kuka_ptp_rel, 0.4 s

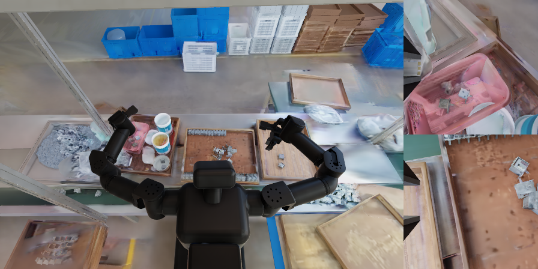R joints -89 -73 93 -102 -21 40 78, 423 -371 218, -11 24 -96, 96 -23 -16, 39. L joints -72 66 -65 -82 -3 63 -57, 547 580 260, 36 29 -88, -55 -70 -46, 22. Camera -198 20 1274, 56 3 -83, 1 -100 -2

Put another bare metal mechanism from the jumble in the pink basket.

R: GRIP(38.1)
L: PTP_REL {A1 2.64, A2 -1.69, A3 0.61, A4 1.40, A5 1.13, A6 1.74, A7 3.48}
L: GRIP(9.3)
